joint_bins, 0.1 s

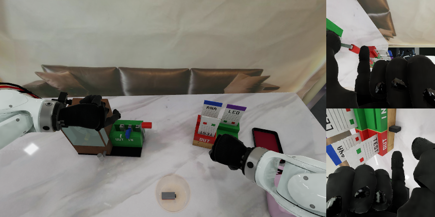R joints 4 -28 -49 -117 -61 24 6, 420 -214 139, 11 -18 -98, -85 -53 0, 21, tips -3 -143 182, 5 -169 176, -8 -135 90, 7 -131 85, 13 -128 73. L joints 45 -34 -32 -84 125 -4 55, 539 176 245, 76 -6 -65, 3 -99 13, 38, tips -31 134 183, -27 180 176, -19 137 89, -7 134 78, 6 123 69. Camera 169 -13 617, 71 0 -70, -1 -100 -1

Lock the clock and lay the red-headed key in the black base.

128 128 128 128 128 128 128 66 128 128 128 128 128 128 128 128 128 128 128 128 128 128 128 123 128 130 137 131 131 137 111 128 128 128 128 128 128 128 128 128 128 128 128 128 128 128
